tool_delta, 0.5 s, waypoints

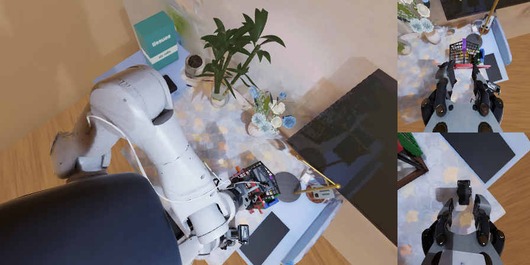R 139 962 -104, 56 83 0, -1 0 -100, 47. L 179 674 64, 66 67 34, 45 0 -89, 36. Camera 1020, 0 93 36, 100 0 0

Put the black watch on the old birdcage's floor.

R500500507500500500466 L500500500500500500491
